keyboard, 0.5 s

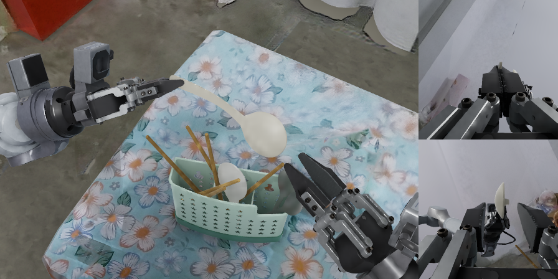R 97 482 290, -64 -26 73, 56 50 66, 35. L -39 500 422, 87 -48 -12, -39 -52 -76, 3. Camera 868, 0 83 56, 100 0 0

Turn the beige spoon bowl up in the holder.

R> a2 r8 i1 j4 x7 L> d1 f2 w1 k3 l3 x3
